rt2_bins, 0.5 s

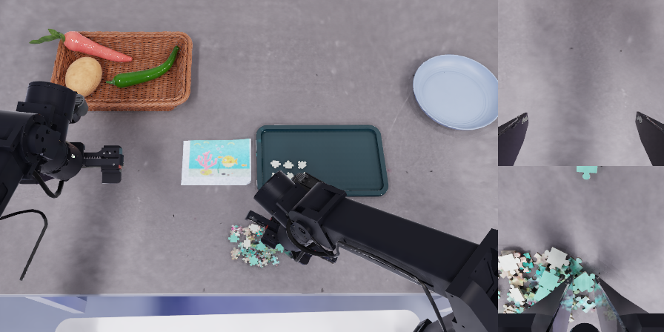R 204 -82 19, 5 14 -99, -46 -88 -15, 17. L 312 264 139, 24 0 -97, -1 -100 0, 87. Camera -4 -3 848, 41 -2 -91, -3 -100 1

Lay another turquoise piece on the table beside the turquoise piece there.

0 128 127 134 128 128 129 208 128 128 128 128 128 128 0
